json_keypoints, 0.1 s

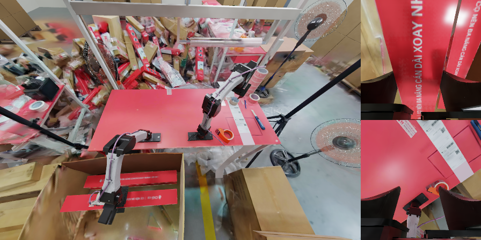R 181 -433 325, 38 -33 -86, -65 -76 0, 87. L -421 331 5, -6 34 -94, 100 0 -6, 79. Camera -415 1 902, 55 -6 -83, -5 -100 3
{"right": {"points": [135.6, -393.3, 428.9, 216.4, -392.1, 325.4, 146.4, -472.9, 325.0]}, "left": {"points": [-414.5, 290.8, 118.2, -372.2, 331.6, 2.5, -470.8, 331.1, 8.5]}}

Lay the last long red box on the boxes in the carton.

{"right": {"points": [135.8, -393.2, 428.8, 216.6, -392.1, 325.2, 146.5, -472.9, 325.0]}, "left": {"points": [-403.0, 288.7, 76.1, -371.6, 329.0, -36.2, -429.2, 328.8, -37.6]}}
